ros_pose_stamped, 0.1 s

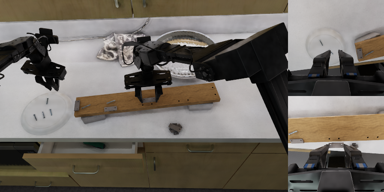R 456 -59 100, -4 0 -100, -4 -100 0, 45. L 563 288 108, 7 0 -100, -36 -93 -3, 23. Camera -6 -18 715, 61 -3 -79, -13 -99 -6
right_pose: {position: {x: 0.4556, y: -0.0586, z: 0.1002}, orientation: {x: 1.000, y: -0.022, z: -0.018, w: 0.001}}
right_gripper: {position: 0.0452}
left_pose: {position: {x: 0.5632, y: 0.2881, z: 0.1078}, orientation: {x: -0.982, y: 0.185, z: -0.034, w: 0.009}}
left_gripper: {position: 0.0226}

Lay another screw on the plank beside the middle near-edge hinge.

right_pose: {position: {x: 0.4591, y: -0.0517, z: 0.1037}, orientation: {x: 1.000, y: -0.022, z: -0.010, w: 0.000}}
right_gripper: {position: 0.0348}
left_pose: {position: {x: 0.5755, y: 0.3294, z: 0.1059}, orientation: {x: -0.995, y: 0.090, z: -0.041, w: 0.007}}
left_gripper: {position: 0.0235}
